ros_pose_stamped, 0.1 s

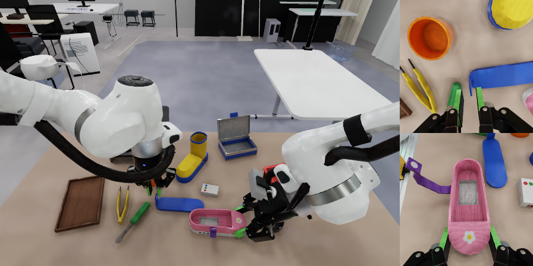R 314 -98 23, 4 72 -70, 100 -5 1, 59. L 392 140 67, 0 0 -100, -8 -100 0, 24. Camera -19 15 599, 79 -1 -61, -1 -100 1
right_pose: {position: {x: 0.3141, y: -0.0984, z: 0.0230}, orientation: {x: -0.666, y: -0.636, z: -0.286, w: 0.266}}
right_gripper: {position: 0.0591}
left_pose: {position: {x: 0.3920, y: 0.1395, z: 0.0667}, orientation: {x: -0.999, y: 0.038, z: -0.001, w: 0.002}}
left_gripper: {position: 0.0239}

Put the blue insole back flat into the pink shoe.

right_pose: {position: {x: 0.3141, y: -0.0985, z: 0.0230}, orientation: {x: -0.666, y: -0.636, z: -0.286, w: 0.266}}
right_gripper: {position: 0.0191}
left_pose: {position: {x: 0.3904, y: 0.1395, z: 0.0610}, orientation: {x: -0.999, y: 0.034, z: -0.001, w: 0.002}}
left_gripper: {position: 0.0238}
